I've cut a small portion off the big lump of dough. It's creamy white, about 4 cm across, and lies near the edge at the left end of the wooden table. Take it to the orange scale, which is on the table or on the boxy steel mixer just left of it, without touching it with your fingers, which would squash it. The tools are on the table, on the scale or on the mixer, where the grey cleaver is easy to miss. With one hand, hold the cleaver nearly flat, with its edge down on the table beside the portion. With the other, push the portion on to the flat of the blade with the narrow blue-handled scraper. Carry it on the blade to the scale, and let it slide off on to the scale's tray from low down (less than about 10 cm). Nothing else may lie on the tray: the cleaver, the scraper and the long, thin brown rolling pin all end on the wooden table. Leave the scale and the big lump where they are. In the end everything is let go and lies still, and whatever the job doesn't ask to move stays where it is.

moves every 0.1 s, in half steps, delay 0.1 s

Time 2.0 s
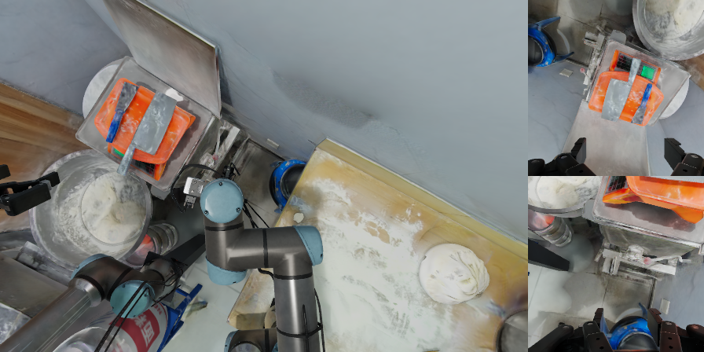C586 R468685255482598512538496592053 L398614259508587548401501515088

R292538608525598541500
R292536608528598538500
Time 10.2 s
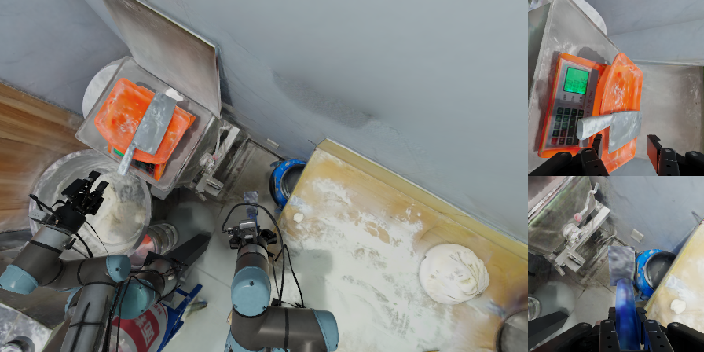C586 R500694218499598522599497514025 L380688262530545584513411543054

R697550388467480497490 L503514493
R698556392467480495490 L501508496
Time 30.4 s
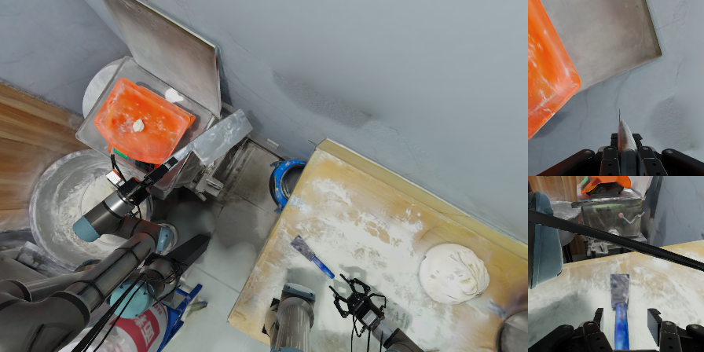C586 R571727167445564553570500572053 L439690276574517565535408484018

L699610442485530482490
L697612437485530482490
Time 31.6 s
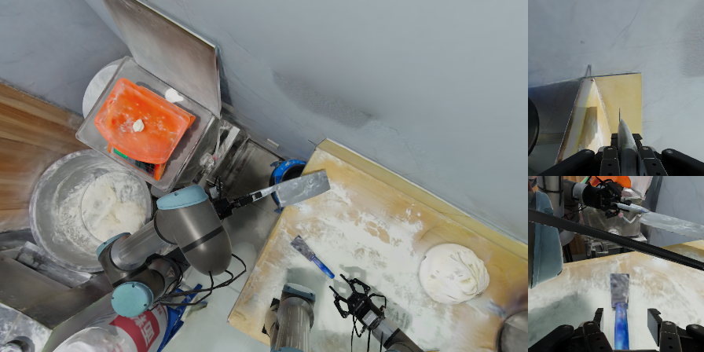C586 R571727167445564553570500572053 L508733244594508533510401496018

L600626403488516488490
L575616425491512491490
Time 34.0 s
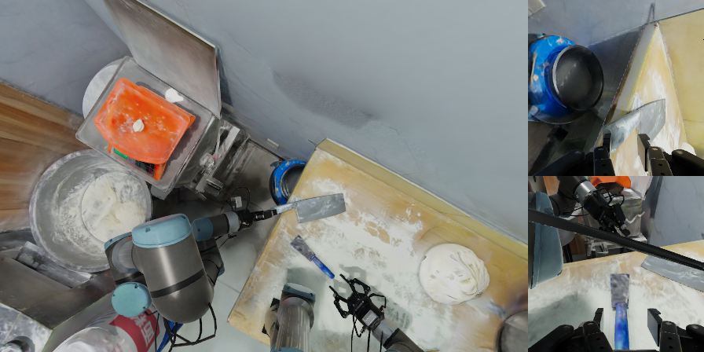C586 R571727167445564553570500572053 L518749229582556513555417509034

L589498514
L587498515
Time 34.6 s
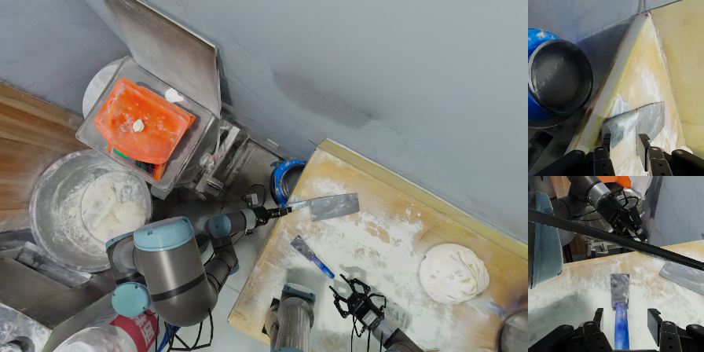C586 R571727167445564553570500572053 L532749232582556513555417509034

L514504502
L506504501
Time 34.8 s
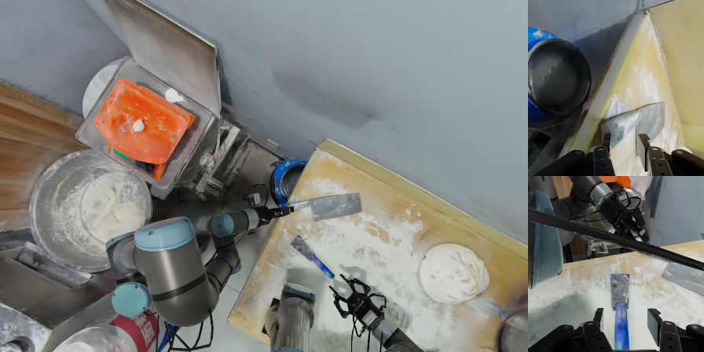C586 R571727167445564553570500572053 L534749232582556513555417509034

L502504502
hold
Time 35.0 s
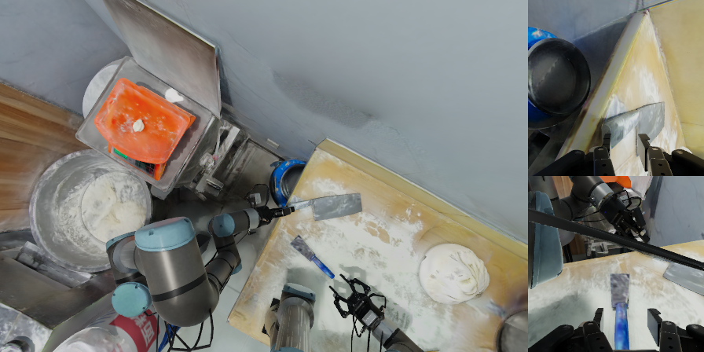C586 R571727167445564553570500572053 L535749232582556513555417509034

hold
hold
L494492499
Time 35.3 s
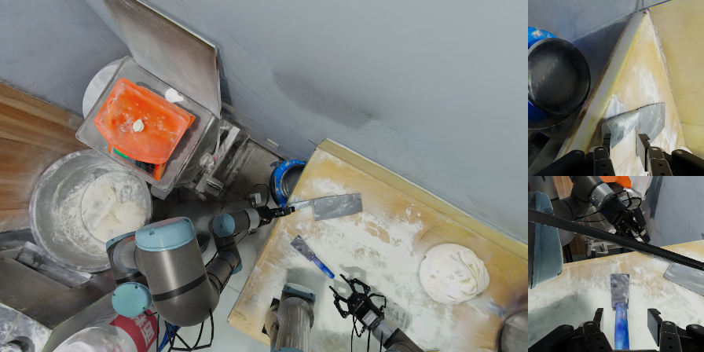C586 R571727167445564553570500572053 L535749232582556513555417509034

L490480500
L479442497
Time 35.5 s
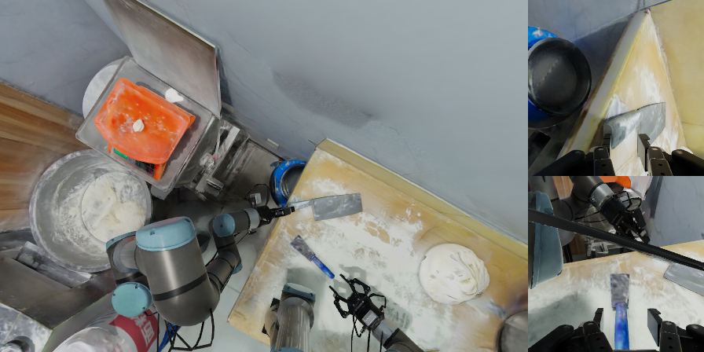C586 R571727167445564553570500572053 L535749232582556513555417509034

L469406495
L463374494
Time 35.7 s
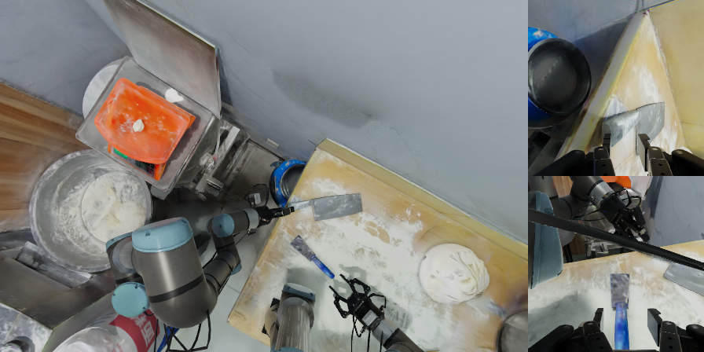C586 R571727167445564553570500572053 L533746232582556513555417509034

L459350494
L465368495
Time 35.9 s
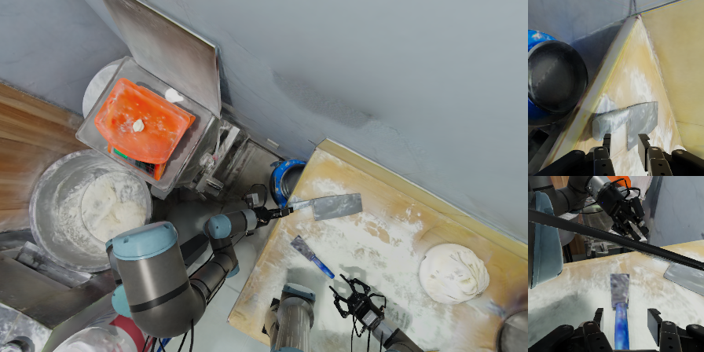C586 R571727167445564553570500572053 L532740232582556513555417509034

L471390494
L479426497
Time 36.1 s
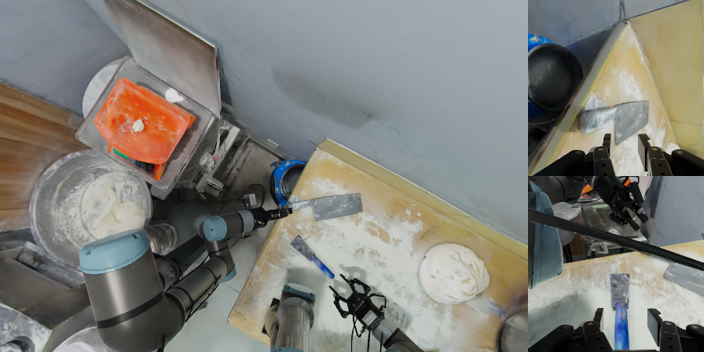C586 R571727167445564553570500572053 L530731231582556513555417509034

L486454498
L492474499
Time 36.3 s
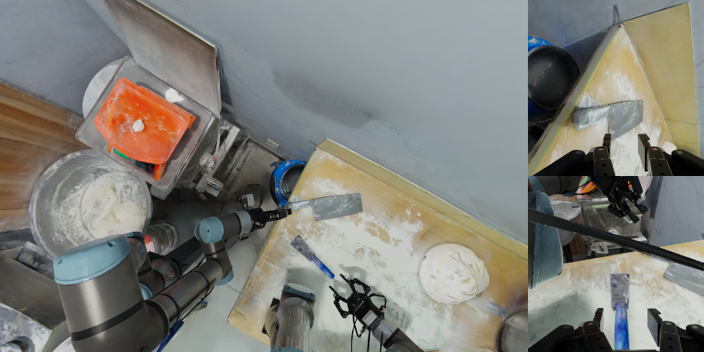C586 R571727167445564553570500572053 L528726231582556513555417509034

L496486499
L496492499
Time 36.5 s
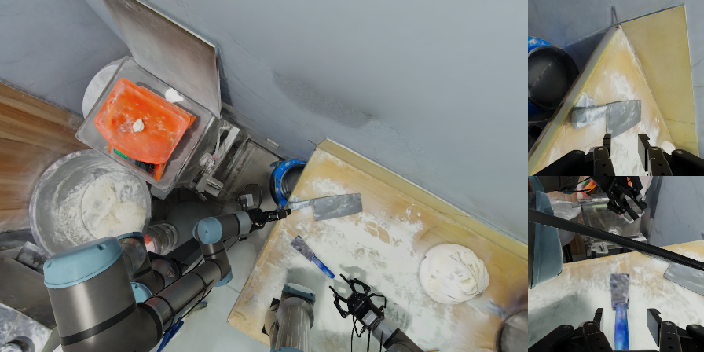C586 R571727167445564553570500572053 L528725231582556513555417509034

L498496500
hold
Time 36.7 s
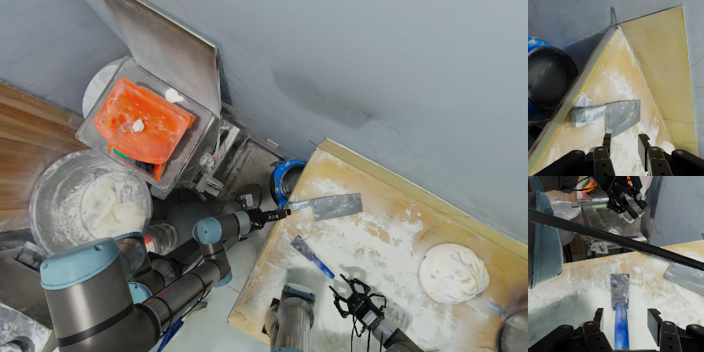C586 R571727167445564553570500572053 L528724231582556513555417509034

hold
hold
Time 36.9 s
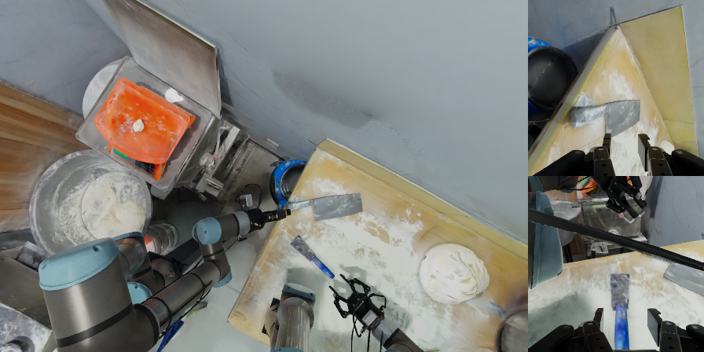C586 R571727167445564553570500572053 L528724231582556513555417509034

hold
hold
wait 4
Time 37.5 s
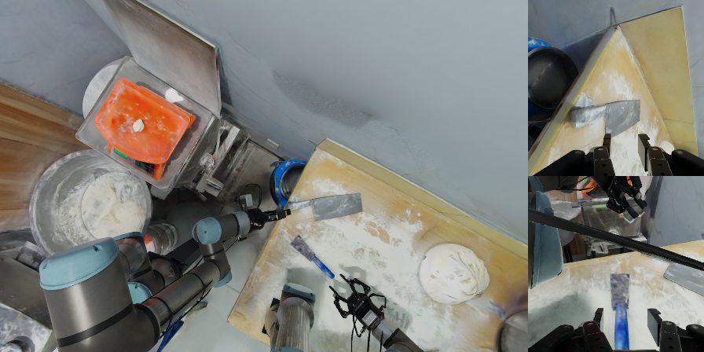C586 R571727167445564553570500572053 L528724231582556513555417509034

hold
hold
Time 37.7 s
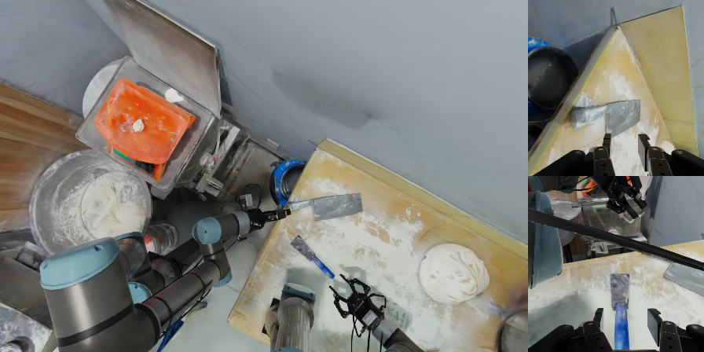C586 R571727167445564553570500572053 L528724231582556513555417509034

hold
hold
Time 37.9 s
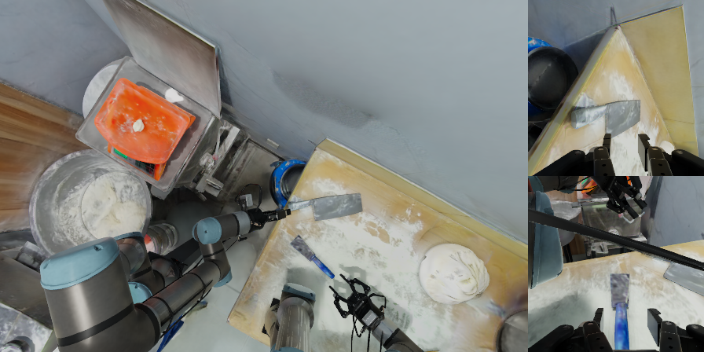C586 R571727167445564553570500572053 L528724231582556513555417509034

hold
hold
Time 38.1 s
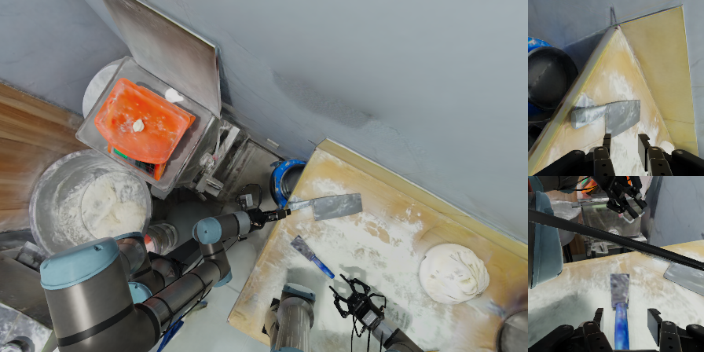C586 R571727167445564553570500572053 L528724231582556513555417509034

done
